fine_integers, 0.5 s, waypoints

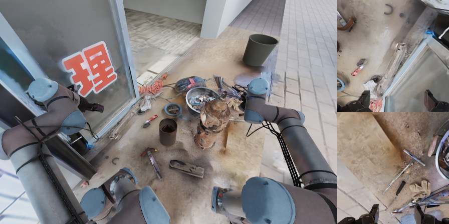R 522 -459 352, 40 -40 -83, 81 58 11, 60. L 383 449 419, 49 -1 -87, 0 100 -1, 87. Camera -100 52 981, 66 0 -75, 3 -100 3
52237,-45881,35163,12051,22585,-2354,5980,38252,44859,41865,-38,26240,-124,8715

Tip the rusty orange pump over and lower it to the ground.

37599,-32717,50938,8216,20492,-3346,5993,38252,44859,41865,-37,26240,-124,8717
